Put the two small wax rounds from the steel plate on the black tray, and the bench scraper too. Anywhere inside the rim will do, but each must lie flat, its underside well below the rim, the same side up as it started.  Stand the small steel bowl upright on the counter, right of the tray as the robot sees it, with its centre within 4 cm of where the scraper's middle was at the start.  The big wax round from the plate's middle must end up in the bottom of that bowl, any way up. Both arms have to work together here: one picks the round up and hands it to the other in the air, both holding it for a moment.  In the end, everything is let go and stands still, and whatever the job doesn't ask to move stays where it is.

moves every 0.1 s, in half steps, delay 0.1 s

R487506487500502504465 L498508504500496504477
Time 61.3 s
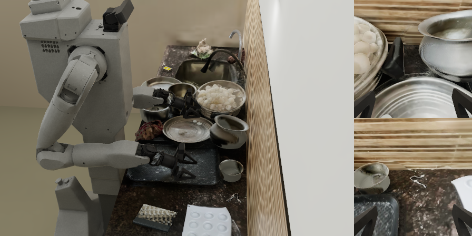C534 R526784580594534492490503401089e368777601 L537788699593536489489498401089e379776710

R473514475501504508465 L495510509499492508477
R457522458501504510477 L493514509499490512487
R446532451502506514500e459480478 L495514509497490512500e506502495
R451530457502506514500 L499510506497492510500e507502505
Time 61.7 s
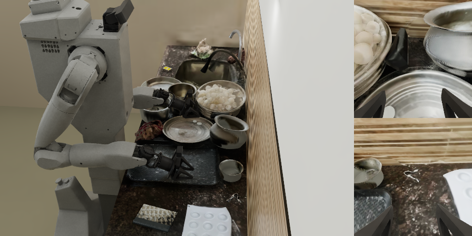C534 R522786575592538490487504401051e366776601 L536791701590543494495498400064e379777708

R451526459502504514500 L499508508499494508500
R449524455501504512500 L497510506501494510500
R449524453501506512500 L495512507499492510500
R447532453502506514500 L497510506497492510500
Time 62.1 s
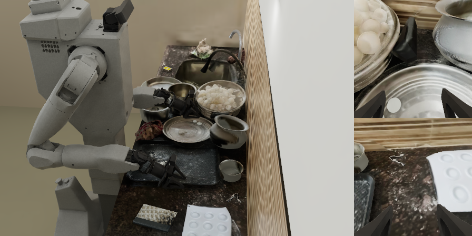C534 R512791566588546486483503402052e359773598 L535794703587549499500499400064e380777708

R447530455502504516500 L497510506497492510500e508504501
R449526455502504514500 L497510508499492508500e509504509
R449526453502504514500 L497512510501492508500
R447528453503506514500 L497514508499492510500
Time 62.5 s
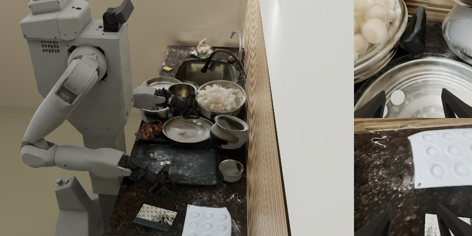C534 R503796556582555483479503402052e354770597 L535797706583555504506498400064e381778707

R449528455502506514500 L496512504497492510500e512504495
R449528455502506514500 L496510504497492510500e512504503
R447530455503504514500 L497512510499492510500
R446530451502504514500 L497512508499492510500
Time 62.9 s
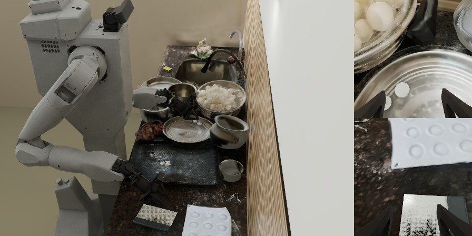C534 R494800548576562481474502403052e350767595 L533800707578562509512499401064e383779706

R451528457502504514500 L498512504499492510500e512504499
R460524466501504512500 L498510504499492508500e511504509
R467518471501504508500 L499508506499496506500
R471516475501502506500 L498504504498498504500
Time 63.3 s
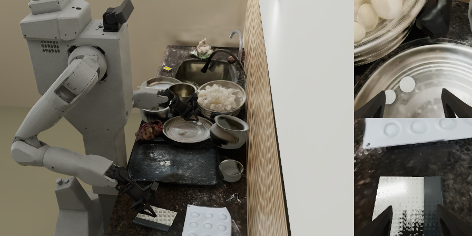C534 R485805540570568479471501404052e347765593 L533803709573567513518500402064e385779706

R476514480501502506500 L498504500498496504500
R480512484501502506500 L498504502498496504500e508502517
R485508488 L500504502498496504500e507502527
R485508488500502504500 L500502504
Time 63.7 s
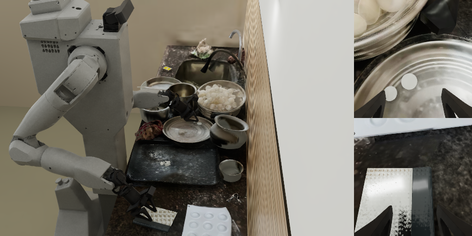C534 R482807536568571478470500405052e346764592 L532805709570570514520499402064e386780706

R484508486 L501500506500498502500
R487508487500500504500 L498502500498496504500
R487508487 L498504498e508502517
R489506491 Le508500533
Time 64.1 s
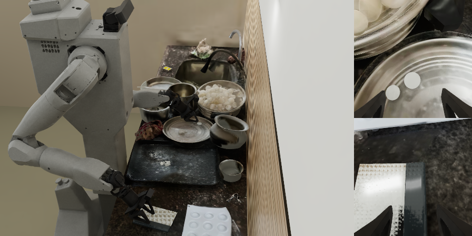C534 R479808534566572478469499405052e345763592 L532806710568572516522501402065e388780710

R493504495
R496502498e503502506 L502496504
Re503502506 L500498498
R498500496
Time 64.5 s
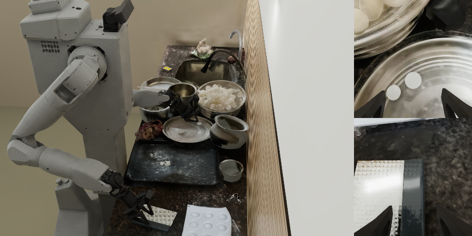C534 R478809534565573479470500405052e345763591 L532806711568572516521501402065e388780714

hold
hold
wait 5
R504504500 L504502502500504502495
R508508499 L508506503499510506495
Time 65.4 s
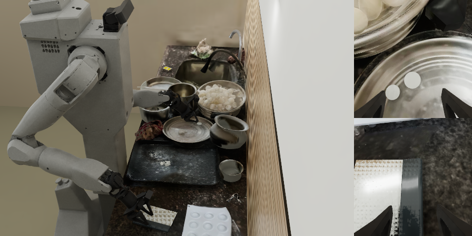C534 R478809533565573478469499405052e345763592 L532806710568572515522501402064e388780714

R508510499 L510506503498510504491
R512508499 L513504511502508504491e523498568
R514508500 L513506509502510504493e525494580
R514508502 L513504509502512504500
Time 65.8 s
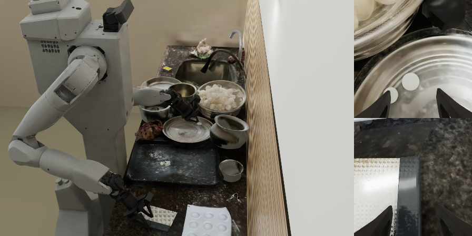C534 R478811533565573478469499405052e346764591 L533807710566575510516499401052e391780719

R510508501 L515504512502512504500
R510508499 L513506505500512504500e527490565
R508508501 L510506503500510504500e526486574
R506508501 L511504511502512504500
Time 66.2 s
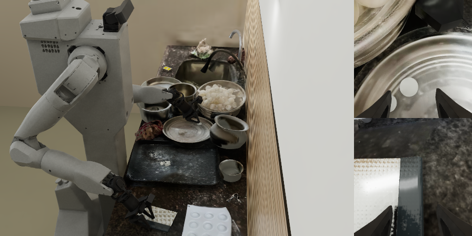C534 R480813533565573479469500405052e347765591 L535809710564577504508499400051e395779731

R506510501 L516506514502512504500
R504510502 L513506507500510504500e529482567
R504510504 L507502505e525480566
R504510502 L505498508
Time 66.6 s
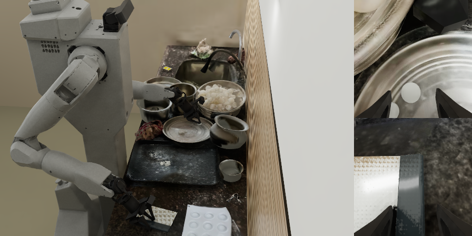C534 R480815533565573479469500405052e348765591 L537810711562578500502499400051e399777742

R502514502 L503496510
R498518504 Le514484541
R494522505 Le520480552
R500500500500500500500 L500500500500500500500
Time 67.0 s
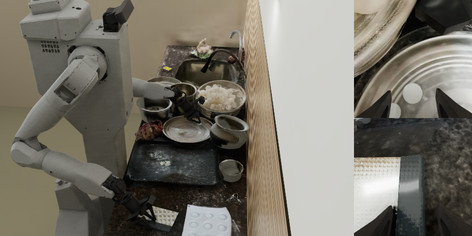C534 R482815532567571478469500405052e348765591 L537811711562579500502499400051e402774748

R500500500 L500500500500500500500
L497502488
L497504488
hold
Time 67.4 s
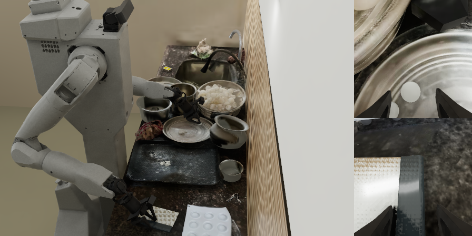C534 R482815532567571478469500405052e348765591 L537811711562578500501499400051e403772753

hold
R498502500500500500495 L504504500502500500495
R498502500500500500495 L508508501502500500495
R500502500500500500491 L508510501502500500495e519488530
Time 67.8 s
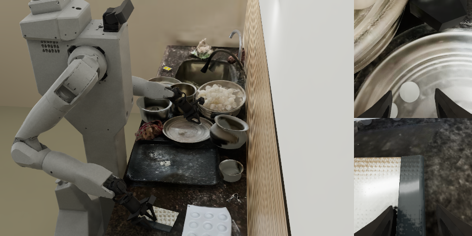C534 R482815532567571478469500405049e348765591 L537811711562579500501499400048e403772753

R498502500500500500491 L508510503e522484538
R498502500500500500491 L507510507
R498502500500500500491 L510506515
R498502500500500500491 L504510504
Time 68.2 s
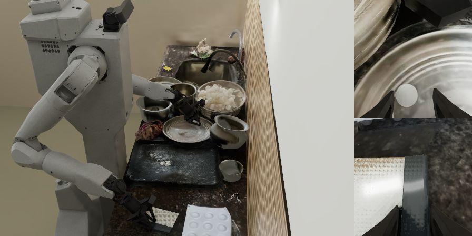C534 R482815532567571478469500405036e348765591 L538814710562579500501499400045e406771757

R498502500500500502491 L502512502e513488523
R498502500500500502491 L502510502e515486527
R498502500500500500495e505504512 L500508504
R498502500500500500495e505504513 L503508510
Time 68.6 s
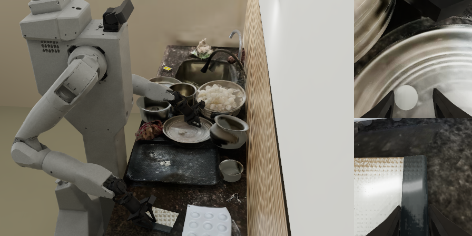C534 R482815532568570478469500405033e348765591 L538815710562578500501499400045e408770759

R498504500500500502495 L498514504
R500500500500500500505 L500500500
L500500500500500500500
hold
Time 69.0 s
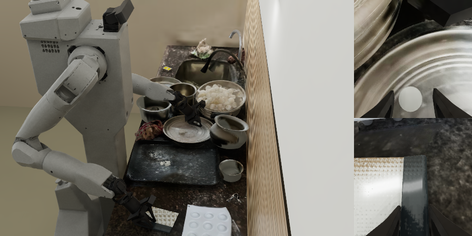C534 R482815532568570478470500405033e349766592 L539816711563578500502499400045e408769760

hold
hold
L500502500500500500495
L500500500500500500495
L500500502500500500491
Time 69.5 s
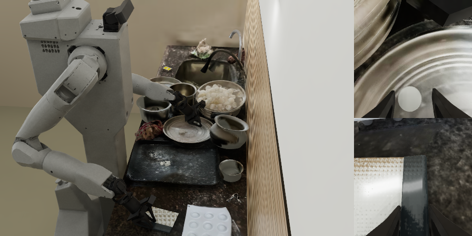C534 R482815532568570478470500405033e349766592 L539816710563578500501499400041e408769760

L498500502500500500491e503496510
L498500502502500500491
L498500500502500500491
L500500500500500500491
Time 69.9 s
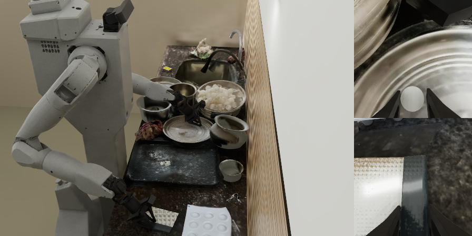C534 R482815532568570478470500405033e349766592 L539816710563578500502499400028e408769761

L500500498500500502491
L498500500500500502491
L500500500500500500495
L500500500500500500495
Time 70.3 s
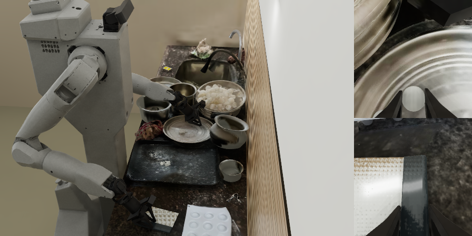C534 R482815532568570478470500405033e349766592 L539816710563578500502499400026e409769761

L500500500500500500495
R500480500 L500486496500500500505
R500460500 L497474494
R510436515 L494456483
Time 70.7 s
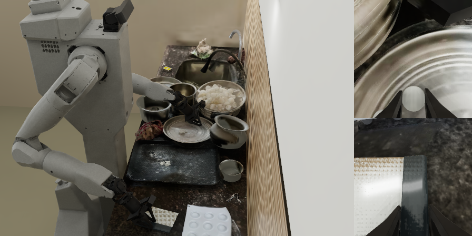C534 R481814532566572478470499405033e349766592 L538815710562578500502499400026e409769761

R525418529500496496500 L497440474
R542438552499492494500 L497450458500502496500e513510489
R549466561499490494500 L500464448499502494500e514512484
R554484571502490496500 L502474443501502494500
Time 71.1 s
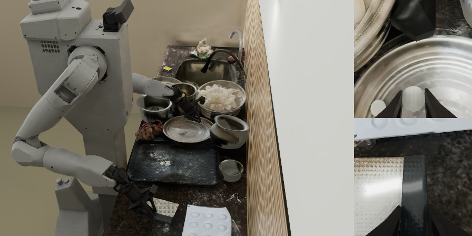C534 R484805538566572480472499404033e349766593 L537806705563578500501500400026e409771758

R551482563502492496500 L504478447501502494500
R553480559499492494500 L504484441499502494500
R553480563499492494500 L504486441499502494500
R551482565500492496500 L504488443499502494500
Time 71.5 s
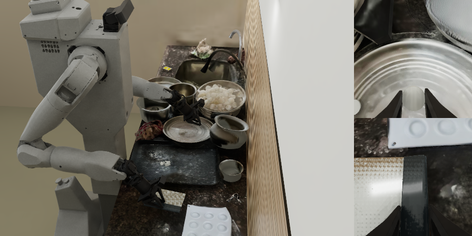C534 R492805551567573484478499403033e353769594 L537804694565576500499501400026e411774753

R551482563502492496500e527516491 L504490441499502492500
R551482563501492494500e529516487 L504490443501502492500e498526442
R551484563502492496500 L502494441502506496500e498524442
R551486561500492496500 L497500434498510502500
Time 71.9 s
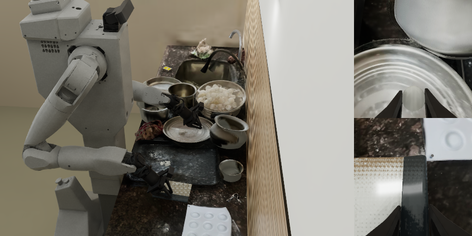C534 R500804564568573488482499402033e358772594 L538801683569572499498502400026e413777746

R553486563500492496500 L499502436498514502500
R551486561502492496500 L504500447500512500500
R551488563502492496500e540518496 L507498449500512500500e517512472
R551488561502492496500e540518494 L502500447502512502500e515512468
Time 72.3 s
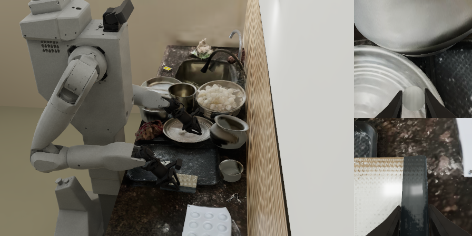C534 R509804577568573491488499401033e365776595 L537802671568573493489501401026e415780740

R551490565502490496500 L499502438500512502500
R551488561502492496500 L499504438500514500500
R551490563502492496500 L504502445500514500500
R551490563502492496500 L504506447500514500500
